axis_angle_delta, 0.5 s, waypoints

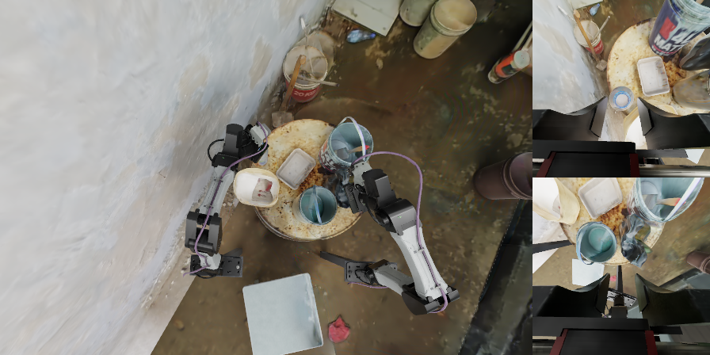R 268 -188 347, 41 17 -90, 44 -90 4, 50. L 478 155 227, 52 -60 -61, -75 -67 1, 60. Camera 137 113 1317, 19 1 -98, 4 -100 0

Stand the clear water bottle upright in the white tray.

right gripper: 5.0
left position: 0.0 0.0 1.0; gripper: 0.0
